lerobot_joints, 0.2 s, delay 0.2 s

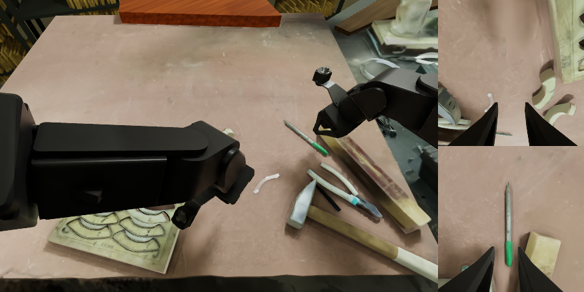R joints -96 35 112 -55 -101 19 55, 634 -253 70, 30 23 -93, 61 -79 0, 27. L joints 108 -9 -117 90 -55 -32 49, 484 -21 76, 18 -14 -97, 60 80 -1, 32. Camera 275 -7 500, 58 -1 -81, -1 -100 0
{"right_j1.pos": -96.4, "right_j2.pos": 34.6, "right_j3.pos": 112.5, "right_j4.pos": -55.1, "right_j5.pos": -101.1, "right_j6.pos": 19.1, "right_j7.pos": 55.0, "right_grip.pos": 27, "left_j1.pos": 107.6, "left_j2.pos": -9.5, "left_j3.pos": -117.2, "left_j4.pos": 90.2, "left_j5.pos": -55.3, "left_j6.pos": -31.8, "left_j7.pos": 48.8, "left_grip.pos": 32}

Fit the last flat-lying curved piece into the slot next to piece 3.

{"right_j1.pos": -96.4, "right_j2.pos": 34.6, "right_j3.pos": 112.5, "right_j4.pos": -55.1, "right_j5.pos": -101.1, "right_j6.pos": 19.1, "right_j7.pos": 55.0, "right_grip.pos": 27, "left_j1.pos": 102.5, "left_j2.pos": -10.0, "left_j3.pos": -117.8, "left_j4.pos": 73.8, "left_j5.pos": -63.9, "left_j6.pos": -16.3, "left_j7.pos": 55.5, "left_grip.pos": 33}
